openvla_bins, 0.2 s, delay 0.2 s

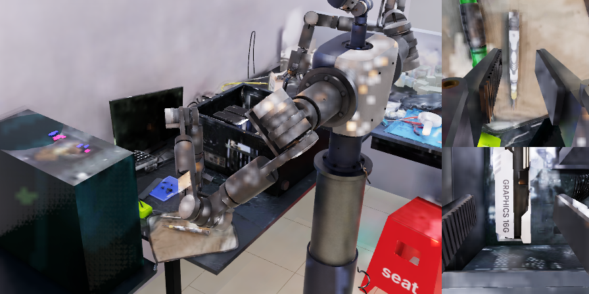R 287 -207 2380, -24 95 19, -77 -31 55, 61. L -81 197 1930, 0 88 48, -26 46 -85, 28. Camera 1222, 0 -88 -48

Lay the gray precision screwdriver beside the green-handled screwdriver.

done
